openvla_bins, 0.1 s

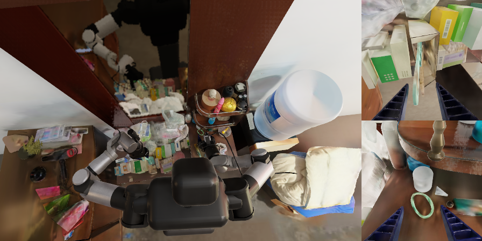R 159 102 1325, -28 -64 71, 94 -32 9, 57. L -244 253 1212, 19 46 87, 96 -25 -7, 44. Camera 1331, -1 -32 -95

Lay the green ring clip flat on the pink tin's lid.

128 128 128 128 128 128 137 124 123 117 128 128 128 111
